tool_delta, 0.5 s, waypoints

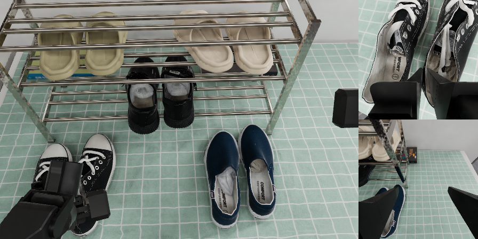R 348 430 352, -1 66 75, 100 -1 2, 86. L -258 682 230, -24 89 39, 95 12 30, 5. Camera 746, 0 81 58, 100 0 0

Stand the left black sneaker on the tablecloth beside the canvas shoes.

R500500500 L508501478500500500529
